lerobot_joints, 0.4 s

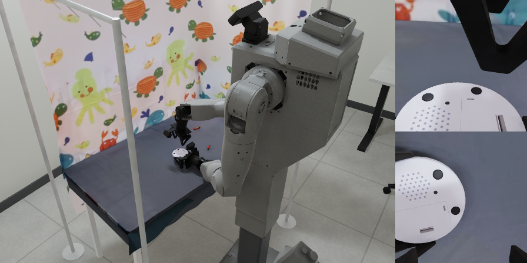R joints -23 -26 44 84 47 -50 69, 570 -132 109, 18 -2 -98, 94 -28 18, 66. L joints 5 -1 -46 -54 9 -26 -33, 539 -107 40, 98 -15 -12, -15 -99 2, 88. Torso joints -135. Base. Camera -483 1163 1309, 48 -67 -56, -81 -58 0
{"right_j1.pos": -22.5, "right_j2.pos": -26.0, "right_j3.pos": 43.6, "right_j4.pos": 83.6, "right_j5.pos": 47.0, "right_j6.pos": -50.1, "right_j7.pos": 69.1, "right_grip.pos": 74, "left_j1.pos": 5.3, "left_j2.pos": -0.6, "left_j3.pos": -46.0, "left_j4.pos": -54.5, "left_j5.pos": 9.5, "left_j6.pos": -26.2, "left_j7.pos": -32.8, "left_grip.pos": 98, "t1.pos": -135.0, "forward.pos": 0.0, "left.pos": 0.0, "turn_left.pos": 0.0}

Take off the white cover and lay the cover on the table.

{"right_j1.pos": -22.4, "right_j2.pos": -23.7, "right_j3.pos": 42.0, "right_j4.pos": 80.1, "right_j5.pos": 51.3, "right_j6.pos": -45.0, "right_j7.pos": 75.6, "right_grip.pos": 73, "left_j1.pos": 6.6, "left_j2.pos": 0.4, "left_j3.pos": -48.7, "left_j4.pos": -54.2, "left_j5.pos": 12.0, "left_j6.pos": -26.3, "left_j7.pos": -34.1, "left_grip.pos": 57, "t1.pos": -135.0, "forward.pos": 0.0, "left.pos": 0.0, "turn_left.pos": 0.0}
